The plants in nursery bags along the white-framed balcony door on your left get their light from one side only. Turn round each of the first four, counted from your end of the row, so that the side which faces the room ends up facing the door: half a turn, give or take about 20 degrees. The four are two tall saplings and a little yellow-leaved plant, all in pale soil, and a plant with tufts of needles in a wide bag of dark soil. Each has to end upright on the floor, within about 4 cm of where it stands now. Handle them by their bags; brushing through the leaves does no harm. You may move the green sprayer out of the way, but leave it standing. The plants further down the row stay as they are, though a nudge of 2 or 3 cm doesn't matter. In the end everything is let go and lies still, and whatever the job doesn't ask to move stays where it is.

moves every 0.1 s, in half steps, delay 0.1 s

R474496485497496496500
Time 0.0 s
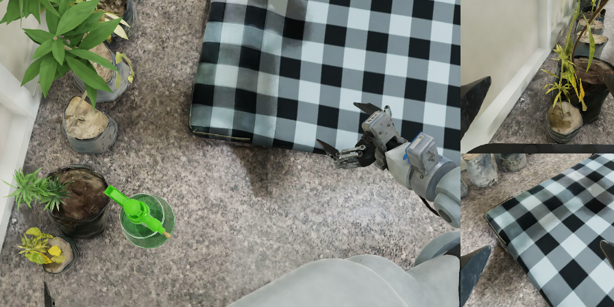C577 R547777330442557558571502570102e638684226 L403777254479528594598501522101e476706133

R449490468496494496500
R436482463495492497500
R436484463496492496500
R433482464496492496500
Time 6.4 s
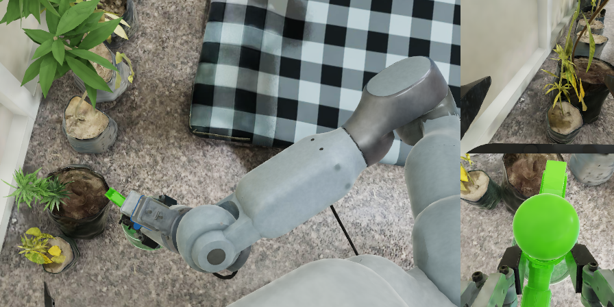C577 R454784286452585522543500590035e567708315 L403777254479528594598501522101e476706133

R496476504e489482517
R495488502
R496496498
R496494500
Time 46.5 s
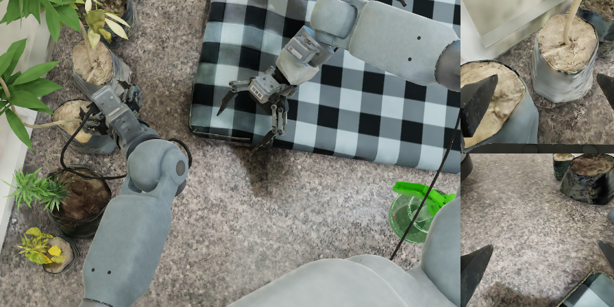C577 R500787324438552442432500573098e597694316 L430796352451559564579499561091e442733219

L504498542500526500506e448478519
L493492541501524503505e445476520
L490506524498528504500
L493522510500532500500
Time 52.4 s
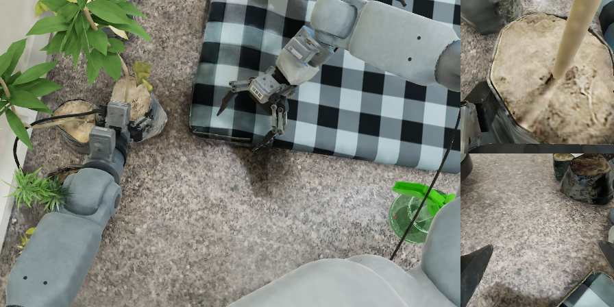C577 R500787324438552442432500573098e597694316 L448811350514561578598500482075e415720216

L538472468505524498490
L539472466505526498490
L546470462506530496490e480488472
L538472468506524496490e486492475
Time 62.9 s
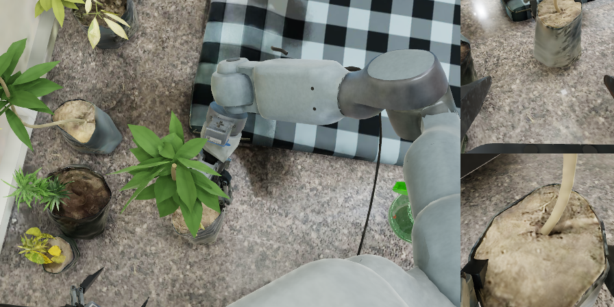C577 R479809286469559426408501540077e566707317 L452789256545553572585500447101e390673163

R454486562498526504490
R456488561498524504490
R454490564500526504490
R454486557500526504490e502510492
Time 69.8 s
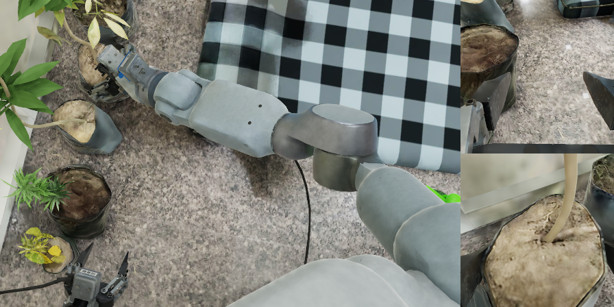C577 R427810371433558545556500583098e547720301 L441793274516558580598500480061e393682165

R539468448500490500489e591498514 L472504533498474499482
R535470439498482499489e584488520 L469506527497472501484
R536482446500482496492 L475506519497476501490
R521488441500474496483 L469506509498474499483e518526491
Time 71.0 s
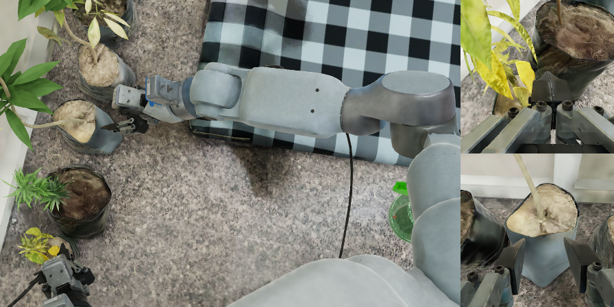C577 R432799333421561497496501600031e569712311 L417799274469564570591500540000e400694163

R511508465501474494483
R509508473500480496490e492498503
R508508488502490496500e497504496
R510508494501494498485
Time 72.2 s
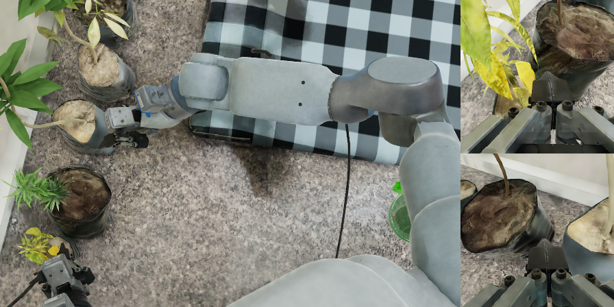C577 R432798320426563475468500595000e564709315 L417799274469564570591500541000e400694163

R510512507
R513514506
R511512505
R511512505
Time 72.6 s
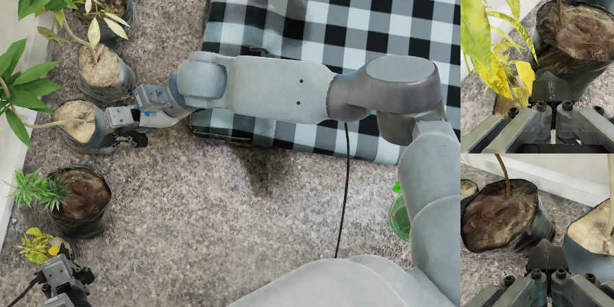C577 R432798320427563474467500594000e564709315 L417799274469564570591500541000e400694163

R509510504
R509510504
R509508504
R507506504
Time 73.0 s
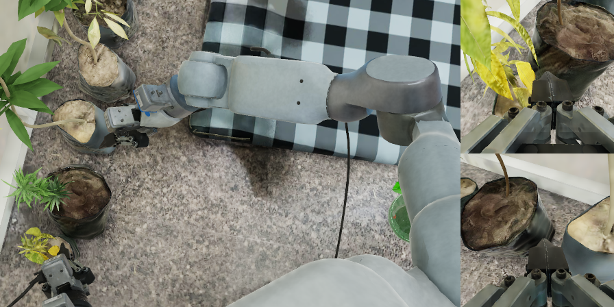C577 R432798321427563475467500595000e564709315 L417799274469564570591500541000e400694163

R504504502
R502504501
R503504499
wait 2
R484526492 L494524517
R468550484 L488546532
R476542486 L487536527
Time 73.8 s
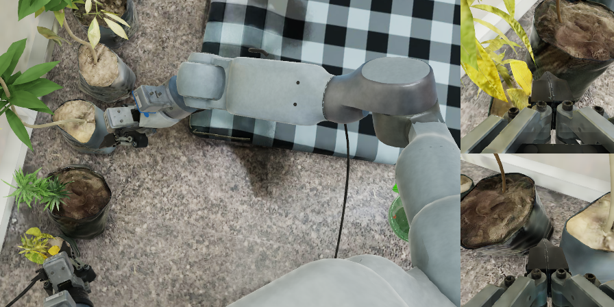C577 R429803319427563475467500594000e560710314 L417804277469564570592500540000e402697165

R481544493 L482534527
R470552494 L483544534
R463550484 L479542538
R470542489 L477536533
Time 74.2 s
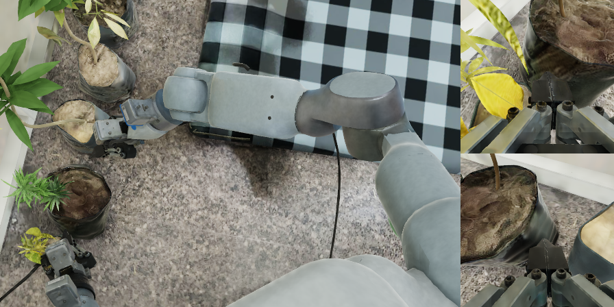C577 R423810317427563475467500595000e551713310 L415810283469564570592500540000e404704169

R486524488 L489518530
R496512478 L503504526
R498504472 L509498527
R497500470 L509498527
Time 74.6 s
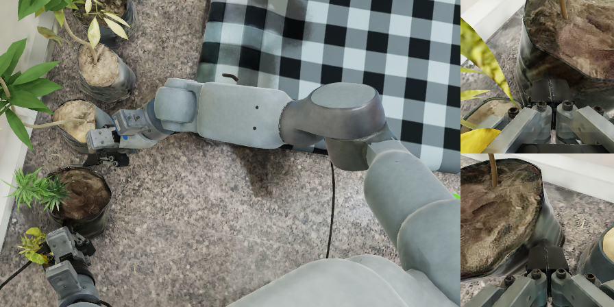C577 R420814314427564475468500595000e546715307 L413814288469564570591500541000e406708172

R497500470 L514496530
R495500460 L521494535e516520508
R524498456 L549492527e523524503
R553498453495496502500 L578490519504504496500
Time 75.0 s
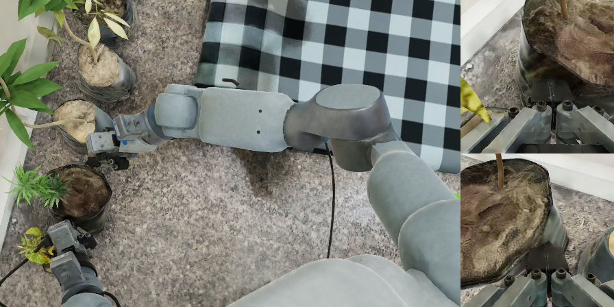C577 R421815314427565479471498596000e549716307 L413815290466565568591503542000e408711174

R567498451495492502500 L598492515504510493500
R565498450495488502500 L598490513504514493500
R564496447495484502500 L589490515504524496500
R564496447495480502500 L581490516504534496500
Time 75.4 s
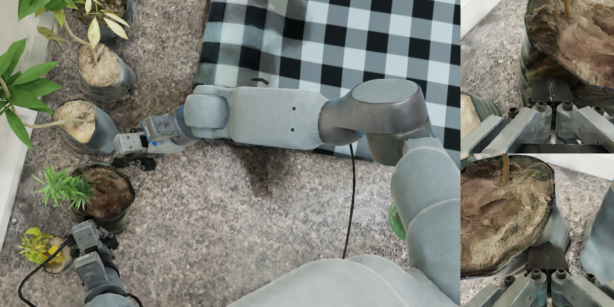C577 R436815313427565478469498595000e562715309 L426815290470565570593503537000e411713174

R565496445495476502500 L573488519503540495500
R563496444495476502500e542496496 L569488519503540495500e485486499
R563494446495476502500e540498495 L570486521504542496500e487488503
R560494447495478502500 L569486523505542494500
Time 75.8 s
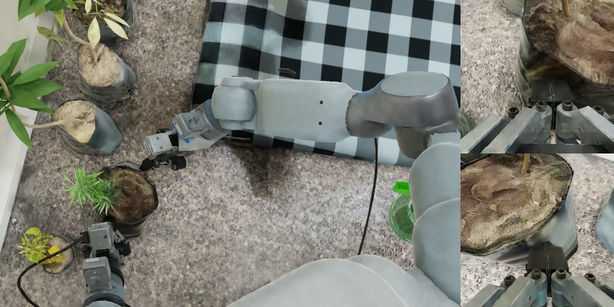C577 R453815311431566468456498590000e573712311 L438816291492566575600502509000e407710174

R556492445495478502500 L566486524504542496500
R553492444495476502500 L568486525504542496500
R546492445494476504500 L572486527503542495500
R539490448496478504500 L574486526503540495500
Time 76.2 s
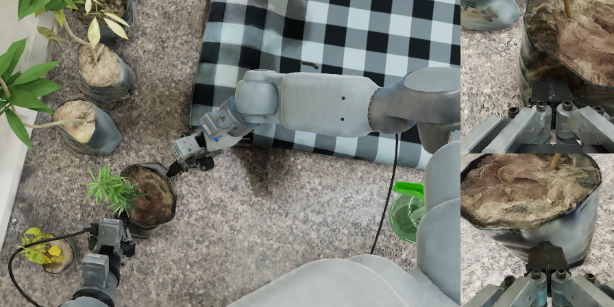C577 R467816306437566459445500584000e579710311 L445816295513566574598503481000e404707177

R516490459496484503500 L563486518504526493500
R509488464496486503500 L564486514502526492500
R510486467497486505500 L569488514502530492500
R510486471497488505500 L570488512504528493500
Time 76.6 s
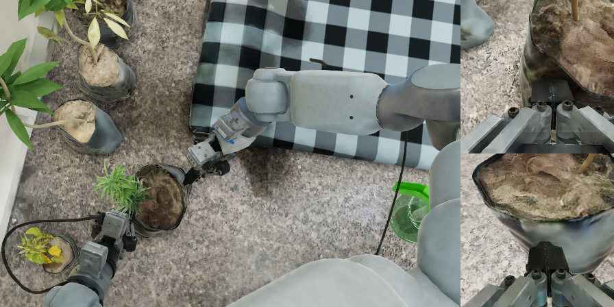C577 R474816302441566453438501579000e581708312 L450815297524566571594503466000e402707181

R497486479497492505500 L561488508504520493500
R493486483499494506500 L560488505502518492500
R493486487500494504500 L561488504502518492500
R495486488498494504500 L562488502500518491500e507512508
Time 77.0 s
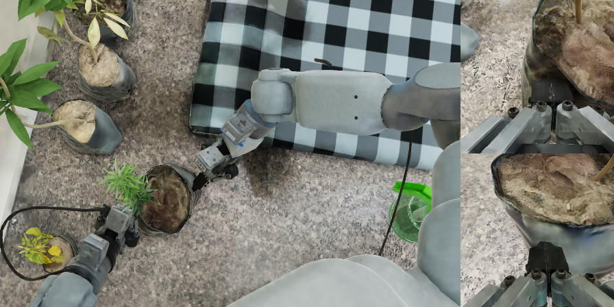C577 R478817300444565449434501575000e583708312 L453815299531566569590503456000e401707184

R494484490499494506500e502504496 L560490501500518491500
R492484494499496506500e503504495 L559490503502516492500
R491484496499498506500 L557490502502518492500
R488486496499498506500 L555490498501516494500
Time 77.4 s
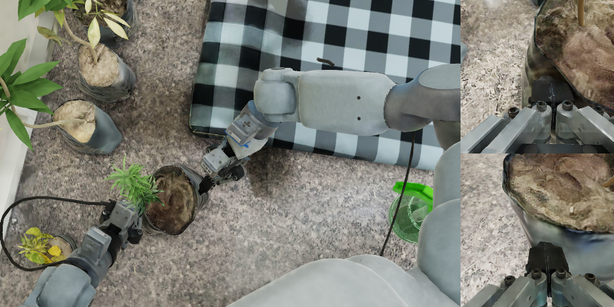C577 R481817298446565446430502572000e584708312 L456815300537566566586503449000e401708186

R482486500 L549490495501510494500
R479486501 L546490494500506491500
R477486502 L544490493500506491500
R477486502 L544490493499508493500
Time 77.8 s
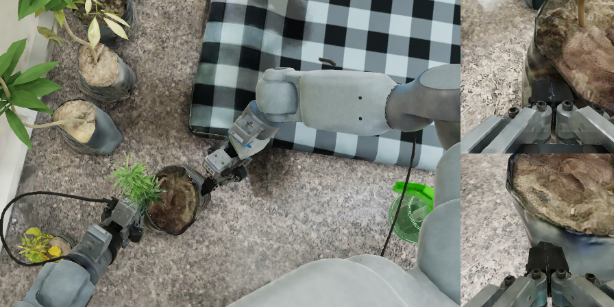C577 R482817297447565446430502571000e584708312 L457815301539566565585503447000e401708187

R477486502 L544490493501508494500
R477486502 L544490493501506494500
R477486502 L544490493502506492500
R477486502 L544490493500506491500
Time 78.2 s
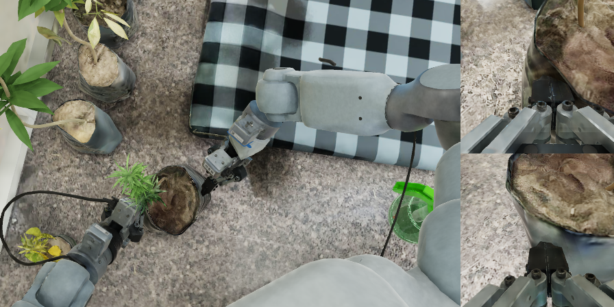C577 R482817297447565446430502571000e584708312 L457815301539566565584503446000e401708187

R477486502 L542492492500506491500
R477486502 L542492492499506493500
R477486502 L542492492501506494500
R477486502 L544490493501506494500
R498486499500500504500 L515492483499506493500
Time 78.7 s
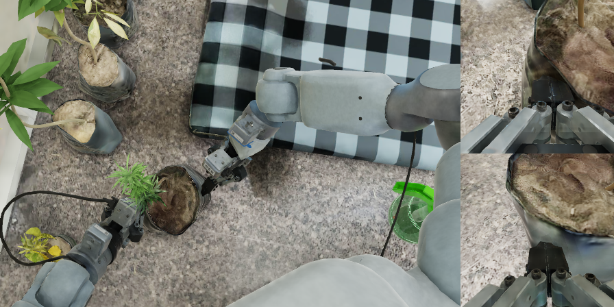C577 R482817297447565446430502571000e585707312 L458815301539566565584503446000e401708187

R521486497 L487492473499504493500
R517488497 L484494479
R509496518499494502500 L482500464500498500500
R505496540499490502500 L488498447501494498500
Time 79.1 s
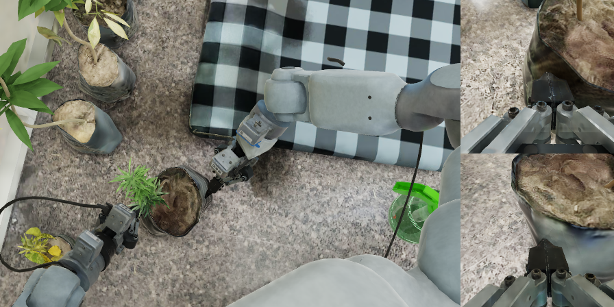C577 R486815297446564445429501570000e586706312 L456814297542564564583500445000e400705185

R488498570502490501500 L507502432498492499500
R473500576503490499500 L529500432498492499500
R472498555503494499500 L532498453
R467500548503494499500 L541500458499498497500e512502470
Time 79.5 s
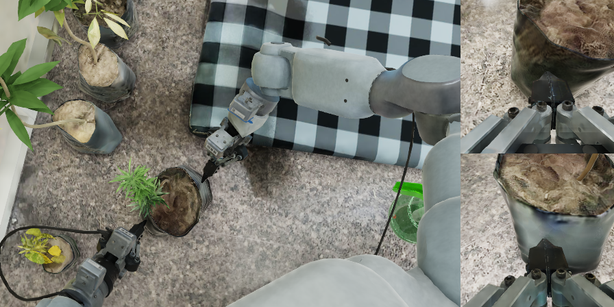C577 R482814308451564440423500563000e573708314 L458814284539565566586500450000e400702177

R454502548502490501500 L549498460501494498500e519506467
R456498538502494501500e428512497 L544500466
R457500532503496499500 L552496481501496498500
R444500523500494500500 L559496489502492501500
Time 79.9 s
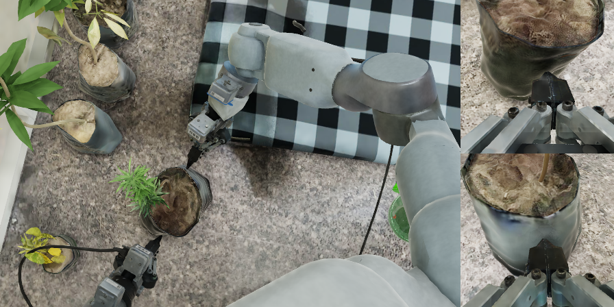C577 R475815314456564437419501558000e559709315 L464814279535564568589501454000e402704173

R448496514 L559496485
R457498501502496501500 L553498506499498497500
R458502481501490498500 L551500532498494499500
R463496471500492500500 L539494533
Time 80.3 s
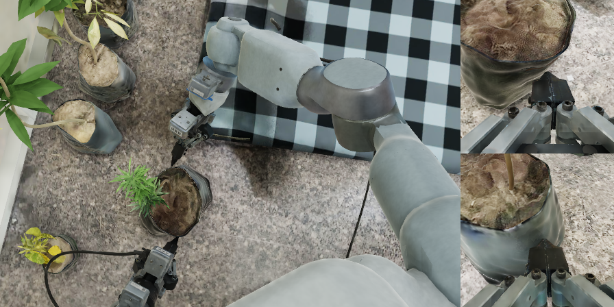C577 R466815313459564435416500554000e547710313 L475814280533565569590500457000e405707173

R494498481 L508494524
R520504487 L487500521
R511500474 L485498526
R505498471 L480496530e505506503
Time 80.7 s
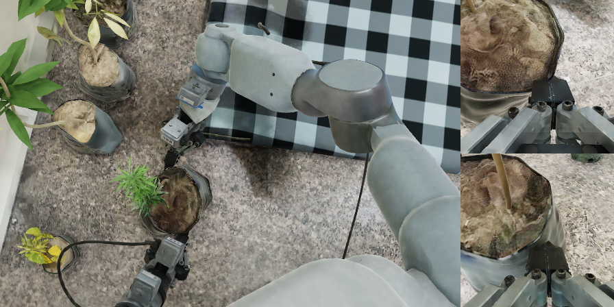C577 R464815310459564435415500553000e547710313 L478814283534565568590498456000e408711175

R511500470 L478496536e507508504
R524502479497500501500 L464494527505498503500
R536502487496504500500 L449492517504500504500
R544504488496504498500 L435490519504502504500
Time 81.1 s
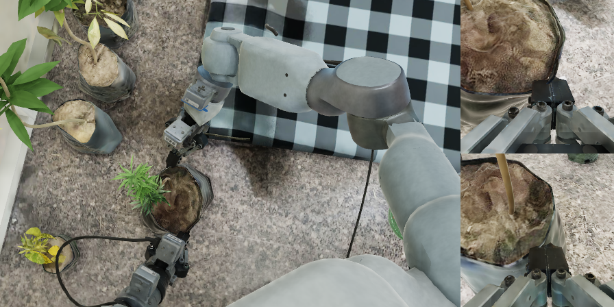C577 R466814310456564437417498556000e554710314 L479815283537565567589496454000e408711175

R545504487498504499500 L431490526506502505500
R546504478496506498500 L434490534506502505500
R545504469496506498500 L440488539505502503500
R539504457496506500500 L445486548505502503500
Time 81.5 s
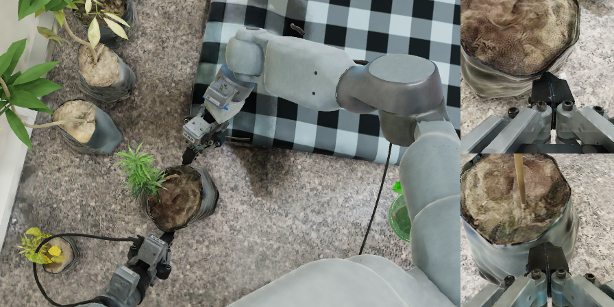C577 R474814312452565441422499562000e566709315 L470816283539565565587497450000e405708176

R535502448496504500500 L450484555505502503500
R527502442496502500500 L462484559506502501500
R514500440496500500500 L474482556506502501500
R504498444495500502500 L492480552507502499500
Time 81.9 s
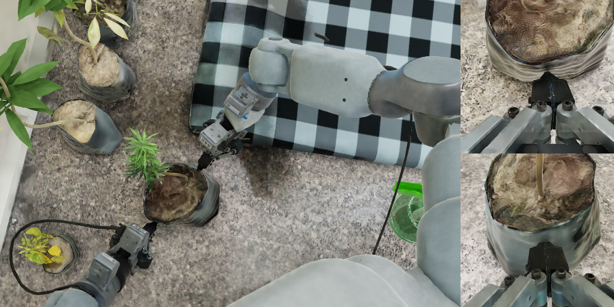C577 R482815309449566445427500568000e578708313 L460817289539567563585499448000e403707179

R495496453 L508478538506502496500
R490496457496498503500 L518478531506504496500
R488494461496500503500 L525478530505504494500
R489494459496500504500e514512485 L526478533505504494500
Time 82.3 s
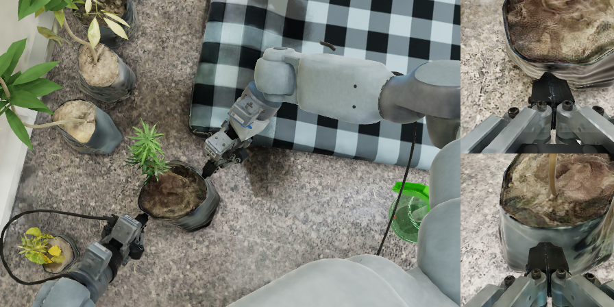C577 R483815305448566446428500569000e582708312 L457817293538567563585501447000e402707181

R487494460496500504500e513512484 L529478532505506494500
R484492461496502504500 L532478529505506494500
R481490466 L535478524505506494500
R479490474 L538478517504506493500
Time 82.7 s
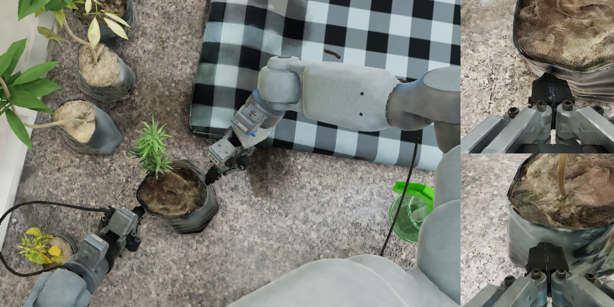C577 R485816302448565446429501570000e584709310 L456817296538567564585502447000e402708183

R478488482 L541480512504506491500
R478488487 L540480509504504491500e510510498
R478488487 L540480509504504493500
R478488487 L540480509504504493500
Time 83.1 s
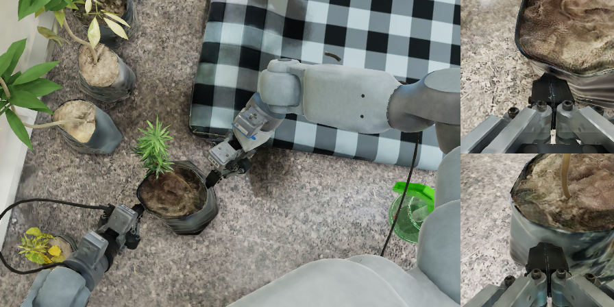C577 R485816301448565445428501570000e585709310 L456816297539567564585502447000e403709183

R478488487 L541480507504506493500
R477488488 L541480507504506493500
R477488488 L539480506504506493500
R496490491500510504514 L521460495504504491500
R516492495500518504511 L504440484504504491500
R530492495498518504509 L494434481505504494500
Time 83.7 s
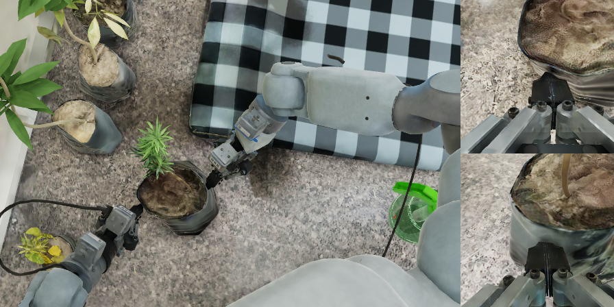C577 R485816301445565448432500573005e588708309 L455813296540566564584501446000e402707181

R520496496499522502517 L488446465504502496500
R506500496499526502516 L485456445
R499500488497524501511 L488464443504500497500
R496502491498524499518 L497466443506500496500
